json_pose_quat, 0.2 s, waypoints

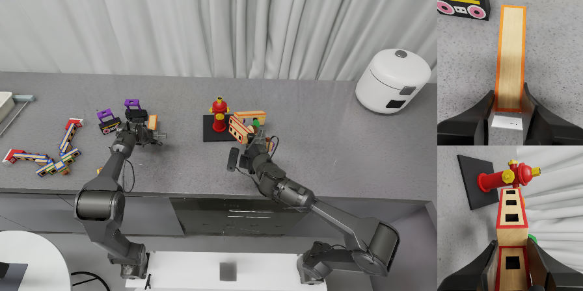R 327 -83 191, 88 16 -45, 47 -10 88, 31. L 417 290 62, 52 1 -85, 7 -100 3, 31. Camera -145 11 870, 55 1 -83, 3 -100 0
{"right": {"position": [0.327, -0.083, 0.191], "rotation": [0.297, 0.604, 0.600, 0.433], "gripper": 0.031}, "left": {"position": [0.417, 0.290, 0.062], "rotation": [0.003, 0.962, 0.037, 0.270], "gripper": 0.031}}

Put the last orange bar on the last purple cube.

{"right": {"rotation": [0.298, 0.603, 0.600, 0.434], "gripper": 0.000}, "left": {"position": [0.386, 0.346, 0.071], "rotation": [-0.003, 0.957, 0.104, 0.270], "gripper": 0.000}}
